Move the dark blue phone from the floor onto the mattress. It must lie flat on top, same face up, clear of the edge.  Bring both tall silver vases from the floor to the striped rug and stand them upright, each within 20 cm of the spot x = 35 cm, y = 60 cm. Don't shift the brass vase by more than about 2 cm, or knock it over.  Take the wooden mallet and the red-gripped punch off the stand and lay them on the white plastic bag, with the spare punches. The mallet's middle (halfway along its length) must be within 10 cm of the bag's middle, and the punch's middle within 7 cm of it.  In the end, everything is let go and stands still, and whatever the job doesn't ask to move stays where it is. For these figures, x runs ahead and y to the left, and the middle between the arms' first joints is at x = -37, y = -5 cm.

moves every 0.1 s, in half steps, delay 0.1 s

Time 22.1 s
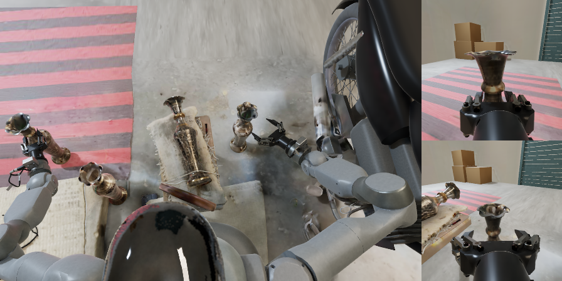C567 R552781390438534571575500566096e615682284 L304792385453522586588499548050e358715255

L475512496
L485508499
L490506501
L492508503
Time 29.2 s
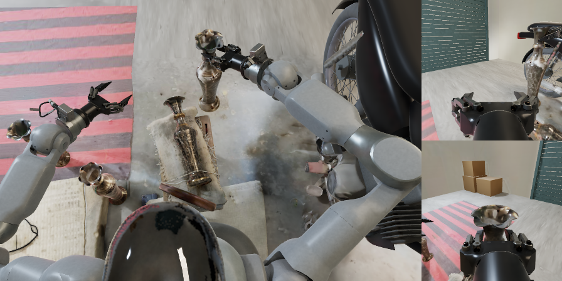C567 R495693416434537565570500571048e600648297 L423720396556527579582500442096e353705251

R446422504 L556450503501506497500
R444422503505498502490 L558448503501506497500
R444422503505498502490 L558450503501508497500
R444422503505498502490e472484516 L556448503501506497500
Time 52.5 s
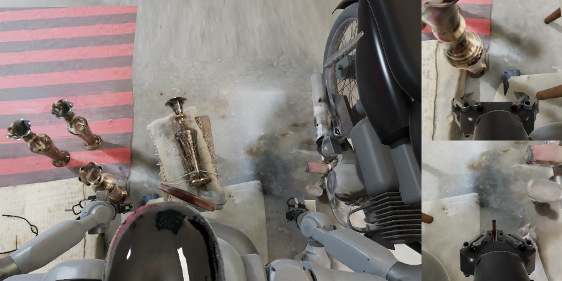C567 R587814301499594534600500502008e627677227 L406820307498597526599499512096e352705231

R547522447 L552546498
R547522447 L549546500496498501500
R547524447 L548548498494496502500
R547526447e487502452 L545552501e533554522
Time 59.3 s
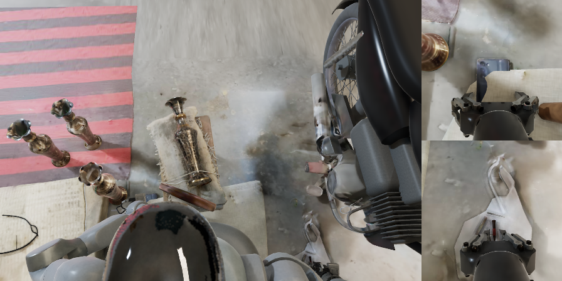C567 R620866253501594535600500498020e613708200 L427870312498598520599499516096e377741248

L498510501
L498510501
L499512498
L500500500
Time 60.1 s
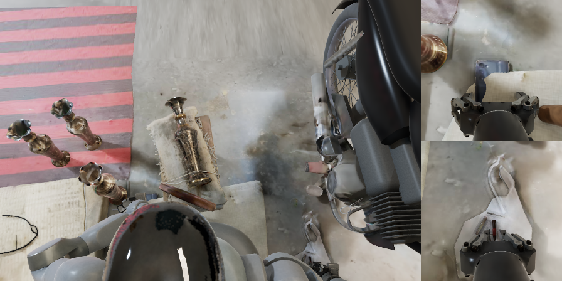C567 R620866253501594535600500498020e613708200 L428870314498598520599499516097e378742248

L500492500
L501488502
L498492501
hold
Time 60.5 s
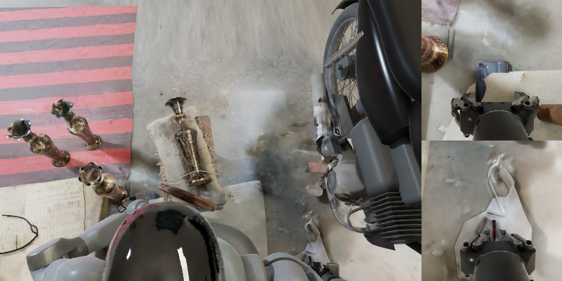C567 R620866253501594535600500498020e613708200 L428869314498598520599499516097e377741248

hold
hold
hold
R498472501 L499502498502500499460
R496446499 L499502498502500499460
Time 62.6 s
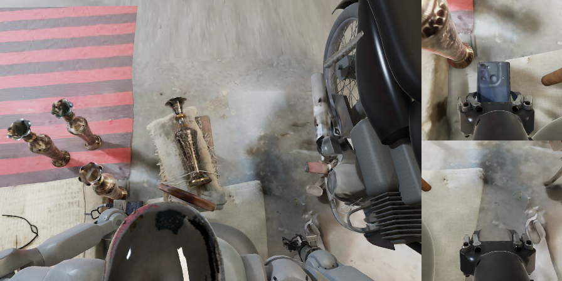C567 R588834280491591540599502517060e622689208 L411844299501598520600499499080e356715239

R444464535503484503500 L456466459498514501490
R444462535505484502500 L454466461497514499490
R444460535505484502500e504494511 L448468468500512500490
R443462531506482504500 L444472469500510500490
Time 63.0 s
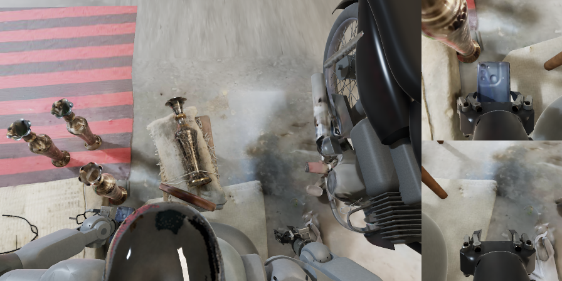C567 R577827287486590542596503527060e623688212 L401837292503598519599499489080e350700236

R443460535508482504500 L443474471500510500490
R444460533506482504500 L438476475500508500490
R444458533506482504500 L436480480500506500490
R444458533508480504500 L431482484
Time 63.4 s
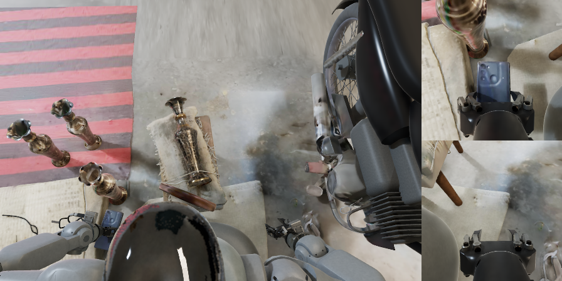C567 R566819293478588543592504538060e624687215 L390832286505598519598498483080e347685235

R442458527506480504500 L426486490499502503490
R442458529506480504500e505496520 L426488495
R443456531508480504500e505498520 L424490502
R445456530508480504500 L421492505
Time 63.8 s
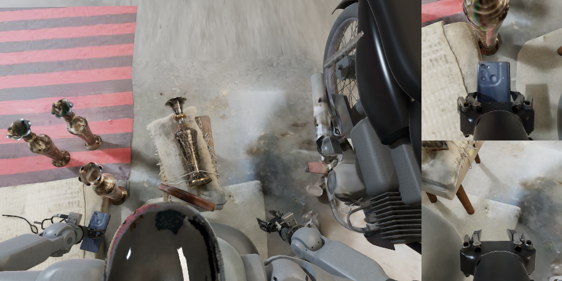C567 R555811299470585543586504551060e626685220 L376829285505598519598498481080e346676235

R442456529508478504500 L422496509501496502490
R442456529508478504500 L422498513
R441458525508480504500 L421498517503494501490
R442458523508480504500 L419498523503494501490
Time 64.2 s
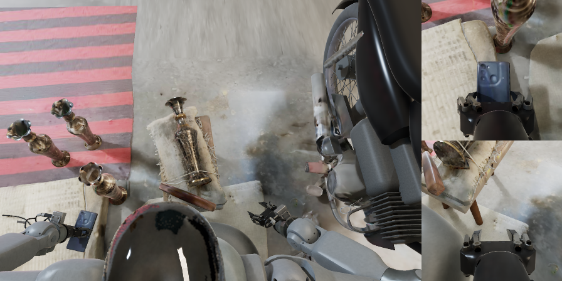C567 R545803305462582543578503562060e627684227 L362828286505598518599498483080e346672235

R440460521506478504500e505486556 L421498522503494501490
R437462520506478504500 L421498522503494503490
R439466513506480504500 L425502521503494501490
R436472504503482503500 L425504522503494501490
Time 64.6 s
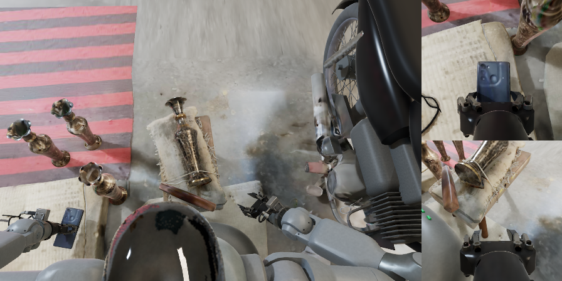C567 R533795311454578542568501573060e628685235 L348828289504598520599498488080e346673235

R431472508506484504500 L426520520
R425470510506486506500 L433534515501496502490
R427474503504486505500 L454548508
R424474502506486504500e482564509 L465554508
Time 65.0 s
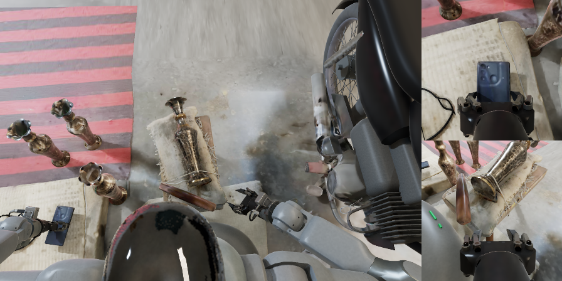C567 R521790313448576538558499581060e625698231 L336834292503598520600499490080e347680235

R423478498506486504500e480562516 L483544506
R421484492506486504500 L489528506e505536490
R421484492506488504500 L491518505e504528488
R421488488503488503500 L496512501
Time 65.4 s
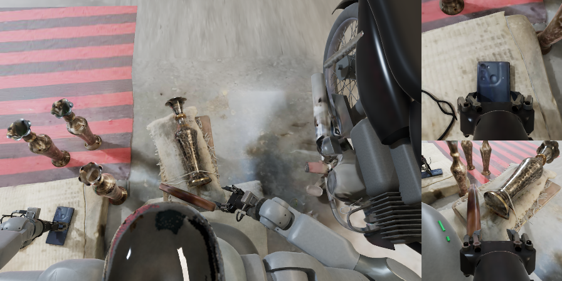C567 R507786313444574537550495586060e621711234 L333841293503598520600499491080e347689235

R427490486503490503500e481540543 L497504499
R438492486503492503500e495512557
R453498483501492502500
R473502484
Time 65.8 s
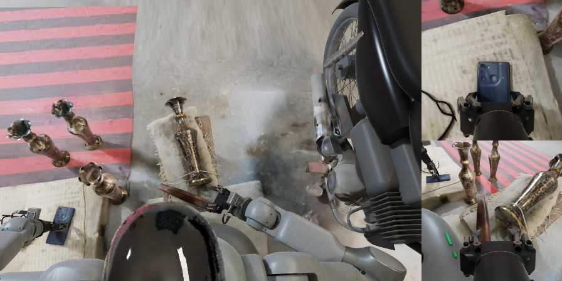C567 R494784312440572536545493589060e617719241 L333842293503598521600499491080e348691234

R477500489500496500500e499498532
R476500494e499496539
R480502490502496499500
R483502489
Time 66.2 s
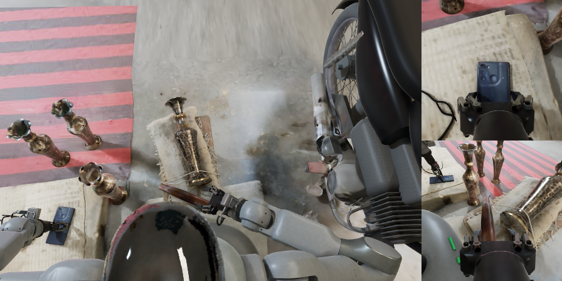C567 R489784311440572535543492590060e617719248 L333842293503598521600499491080e348691234

R485500495
R485498495
R487500494500498500500
R487500494
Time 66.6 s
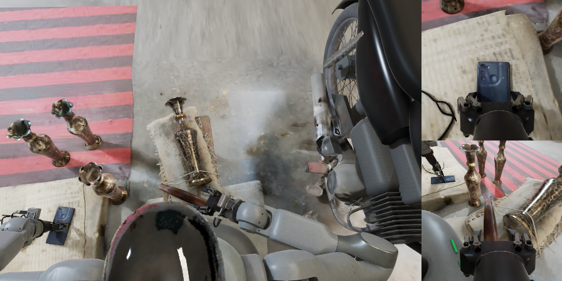C567 R487784310439571535542492590060e616720252 L333842293503598521600499491080e348691234

R488500496
R492500494
R498500494
Re503492509
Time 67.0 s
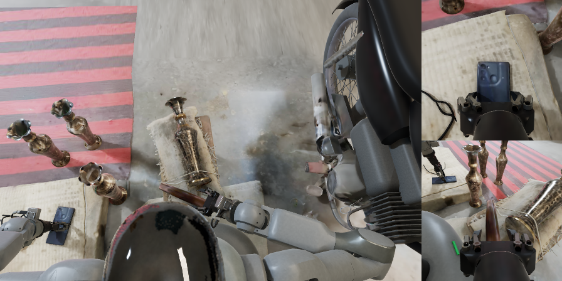C567 R485784310439571535542491590060e615720254 L333842293503598521600499491080e348691234

Re503492508
hold
hold
hold
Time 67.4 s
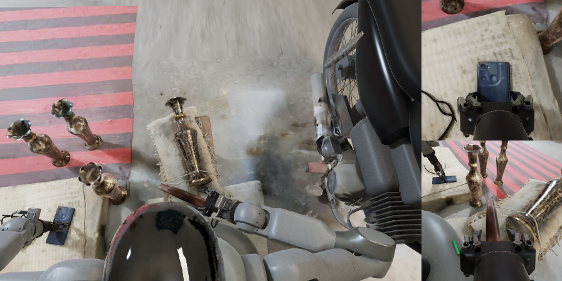C567 R485784310439571535542492590060e615719256 L333842293503598521600499491080e348691234

R489516506499498498500 L498500501500500500517
R479534512497496497500 L498500501500500500517
R475540513495496498500 L498500501500500500515
R476538511 L507500502502500499505
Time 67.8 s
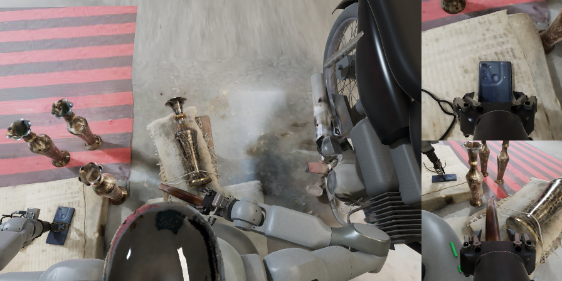C567 R482788312439572533540492591060e613721259 L331842293502598521600500491093e348690234

R478534510497498497500 L507480502
R480528509e480506545 L508458499
R481526507497498497500 L505448496
R480528503495498498500 L511450488
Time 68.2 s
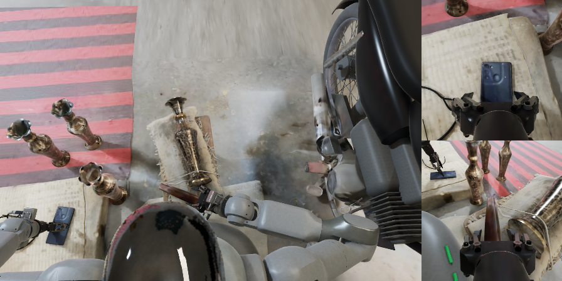C567 R478794314440574531539493592060e610724266 L330837292501598521600500491096e347685234

R487516505497498499460 L511454477
R494506502500498500460e497484529 L508456469
R498502501500500500460e501476532 L507462466
R504504501499500498460 L508464463
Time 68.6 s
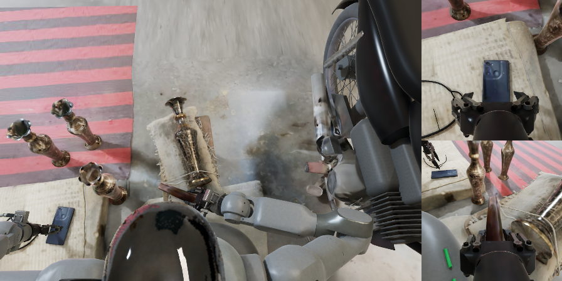C567 R476796314440574529538494592040e607724271 L330827288501598522600501491096e346673235

R501502497499500498460 L510480480
R502502499500500500460 L512496492
R506478500 L515502499
R511454500 L513500500
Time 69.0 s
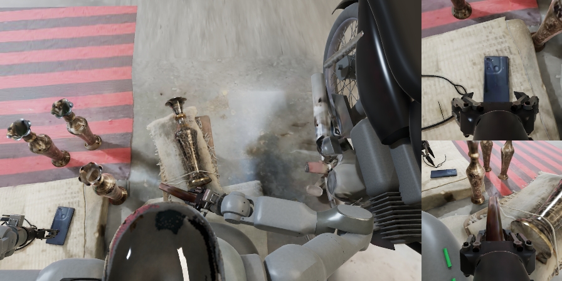C567 R476796314441575529538495592040e608721273 L329824284501598521600501491096e347667237

R517434500e524448515 L513500502
R525430498500498500490e531432515 L513500502
R546452486499492498490 L511500500
R562472478499490498490 L511500500
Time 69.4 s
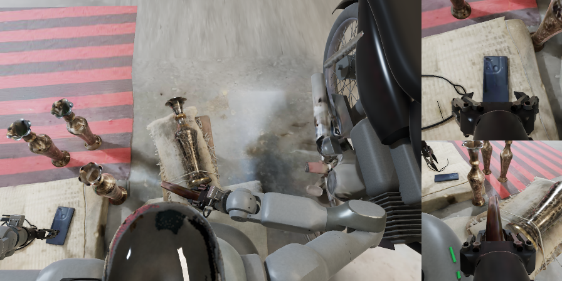C567 R481785313440575527537495593040e613712273 L329824284502598521600500491096e347667237

R571484479499492496490 L509500501
R571486479499492496490 L509500501
R570488477499492496490 L509500501
R570492477499494496490 L509500501
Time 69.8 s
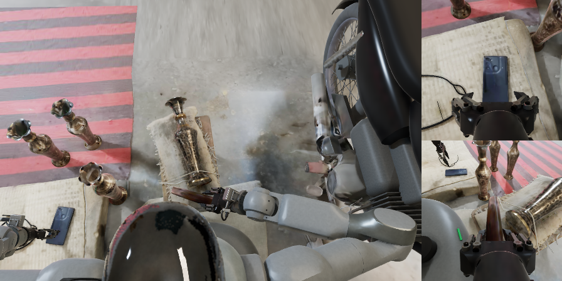C567 R493781308439577522529496596040e622698264 L329824284502598521600500491096e347667237

R570492477499492496490 L509500501
R572490476499492496490 L509500501
R574490480501492496490 L504500501
R571492479499494496490
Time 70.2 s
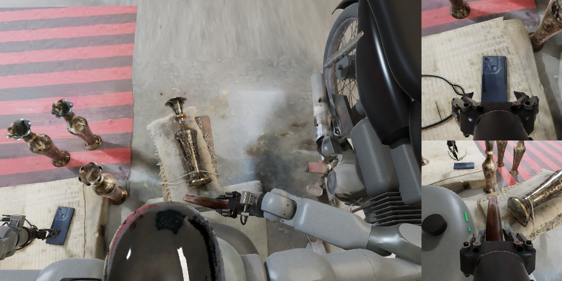C567 R507779302440578516523497597040e627686252 L330824284502598521600500491096e347667237

R571494479499494496490
R573496478499494496490
R575500479
R575502479498502494490
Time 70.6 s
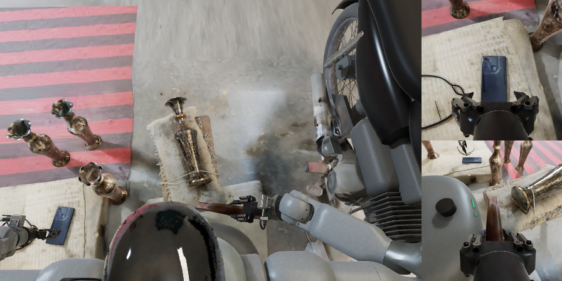C567 R520778297440579512517498599040e628674239 L331824284502598521600499491096e347667237

R573506474495502493490
R572510475496506495490
R573516474496512495490
R573518472496512495490
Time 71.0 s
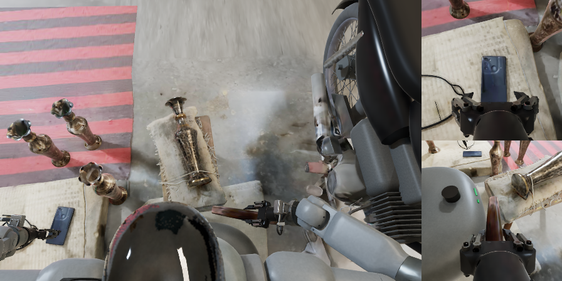C567 R534779292442581512520499598040e627665229 L331824284503598521600499491096e347667237

R569520473495516493490
R567526474495522493490
R560532472494528494490
R559536470494532494490e490462495
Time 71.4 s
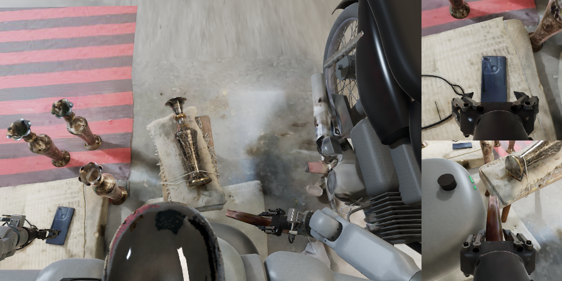C567 R547783287447583517532501595040e624656222 L331824284503598521600499491096e347667237

R555540470494534494490e493468505
R553544470494536494490
R549544472494536496490
R549546470494536496490
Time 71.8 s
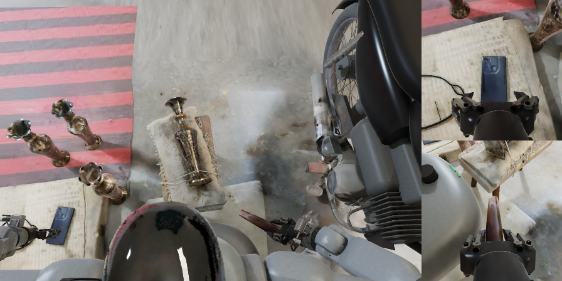C567 R558791283456586527555502583040e623652222 L331824284503598521600499491096e347667237

R551546471496534495490
R549546470497532497490
R549546470497530499490
R549546470499528498490
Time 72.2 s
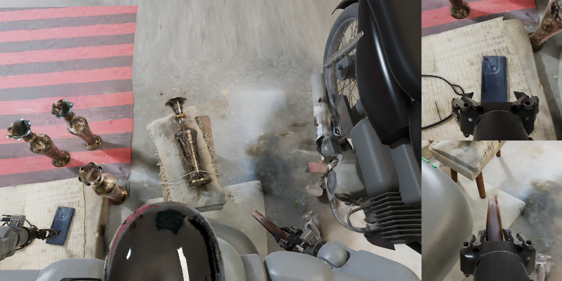C567 R568800278467587536574501567040e623653224 L331824284503598521600499491096e347667237

R551546469500528500490
R552548467500526500490
R552546469501524497490e511530536
R549546472502522499490e512534538
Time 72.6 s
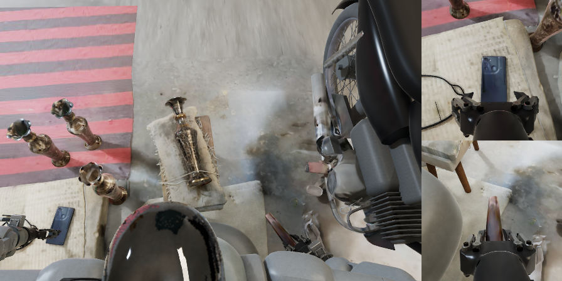C567 R579809274476587543586499550040e625657228 L331824284503598521600499491096e347667237

R550546474503520501490
R554546472504520501490
R554546468504520501490
R552548469503518501490
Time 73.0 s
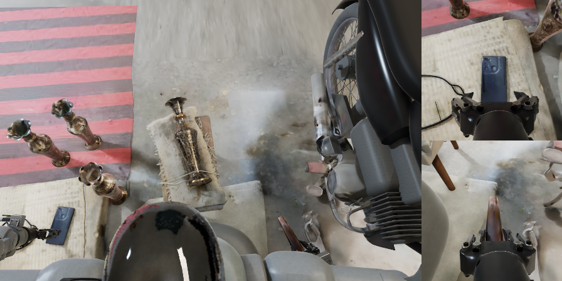C567 R590817270483585550593498536040e627665235 L331824284503598521600499491096e347667237

R553546470504516501490
R555546474506516500490
R553548470505514502490
R552546473507514502490
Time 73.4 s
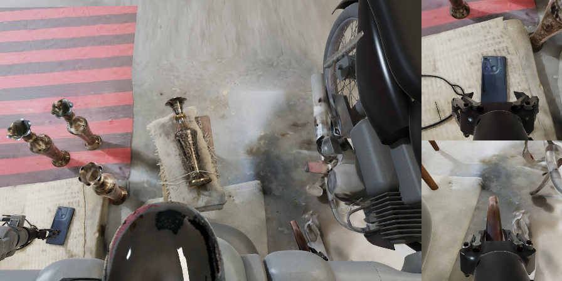C567 R602825265489582556598498522040e628675241 L331824284503598521600499491096e347667237

R553546475499512498490
R528526494504506501490
R508506512514502504490e499512449
R523514511518506504490e495522402
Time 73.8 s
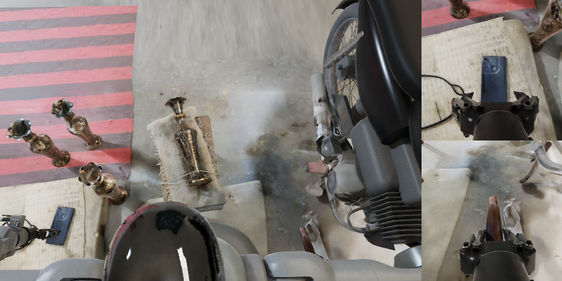C567 R609832258493583555599497516040e628684242 L331824284503598521600499491096e347667237

R550526508520512503490e487534369
R583536496523518500490e477544340
R619542481523524498490e467552323
R640542471521526495490e454558323
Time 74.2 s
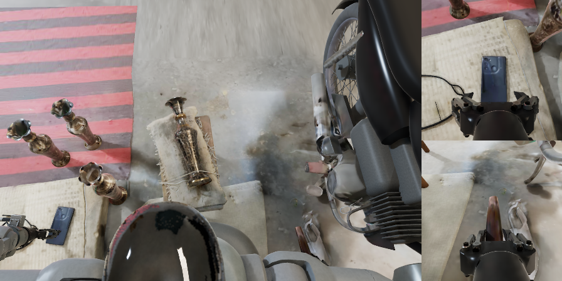C567 R607838260489578561599503515040e626690230 L331824284503598521600499491096e347667237

R643546466518526491490e442568344
R609552472512522492490
R557554488510514499490
R531534491504508499490e457550450
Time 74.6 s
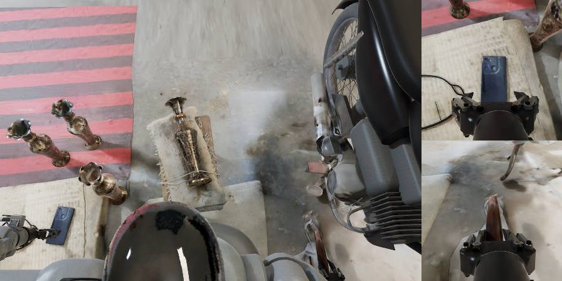C567 R627847255498571570600500502040e617702206 L331824284503598521600499491096e347667237

R519534489e458544453
R516534498
R517536500
R511532496502502499490e464548483
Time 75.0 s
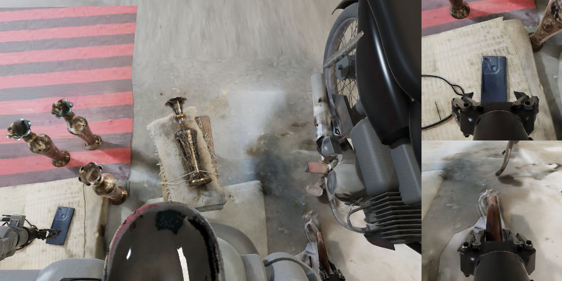C567 R631855254500571571600500500040e610712199 L331824284503598521600499491096e347667237

R508528493e464542481
R513522495
R510516499
R504512499
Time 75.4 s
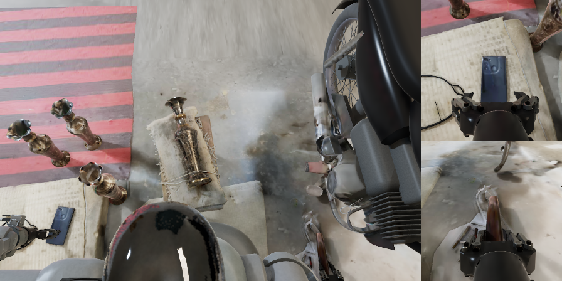C567 R632860254501570571600500499040e604720197 L331824284503598521600499491096e347667237

R501512497e476520487
R499512498e474522486
R507510502
R504510501
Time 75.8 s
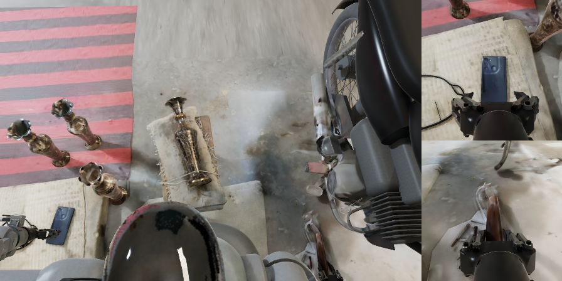C567 R632862254500570571600500500040e601723196 L331824284503598521600499491096e347667237

R502508499
R501504497
Re488506491
Re490504491
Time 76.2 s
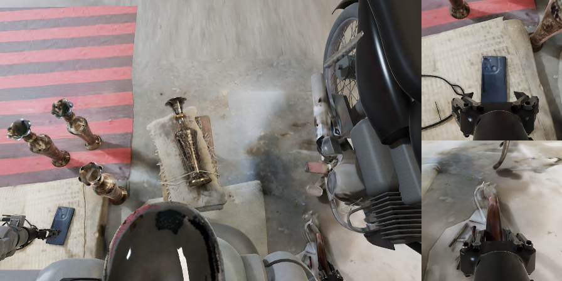C567 R632863254501570571600500500040e600725196 L331824284503598521600499491096e347667237

R503498497
R502500495
hold
hold
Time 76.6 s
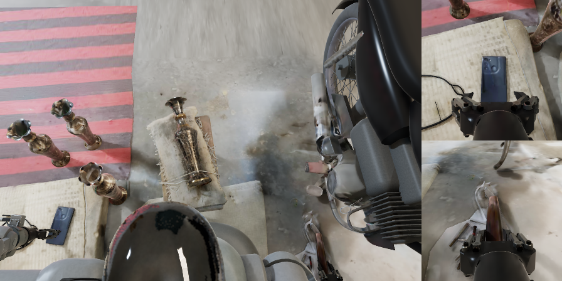C567 R632863254501570571600500500040e599725195 L331824284503598521600499491096e347667237

hold
R501500497500502500516
R499500498500502500516
R499500498500500500514
R499502496500500500505
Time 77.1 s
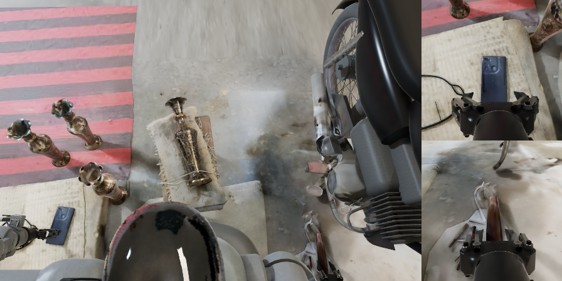C567 R633863254501570571600499499053e599725195 L331824284503598521600499491096e347667237

R499502496
hold
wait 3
R498480501
R500460500
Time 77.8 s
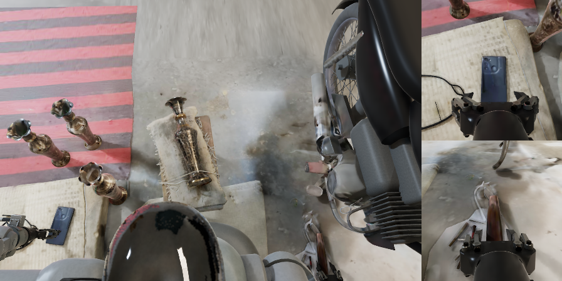C567 R632863254502570571600499498055e599724194 L331824284503598521600499491096e347667237

R504448492
R504444492e506448464
R503448480e497454461
R508450476
